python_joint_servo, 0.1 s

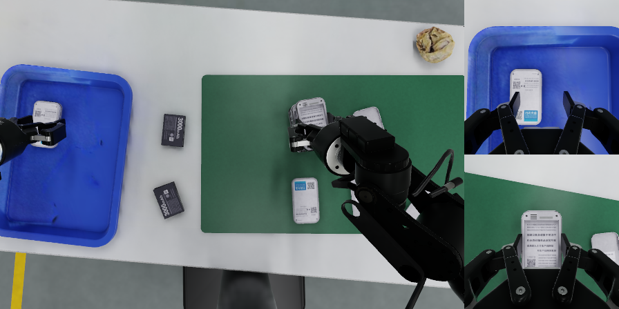R joints 28 -5 43 72 -110 43 -40, 387 -122 87, 41 10 -91, 22 -98 0, 59. L joints -44 40 -1 -53 -95 23 1, 366 430 59, 35 -2 -94, -7 -100 -1, 67. Camera 307 31 695, 1 1 -100, 4 -100 -1
right.servo_j([0.493, -0.096, 0.747, 1.249, -1.915, 0.753, -0.700])
right.gripper.move(0.059)
left.servo_j([-0.762, 0.706, -0.015, -0.925, -1.659, 0.403, 0.021])
left.gripper.move(0.067)

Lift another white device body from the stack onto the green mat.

right.gripper.move(0.050)
left.servo_j([-0.758, 0.706, -0.051, -1.125, -1.726, 0.395, -0.199])
left.gripper.move(0.066)
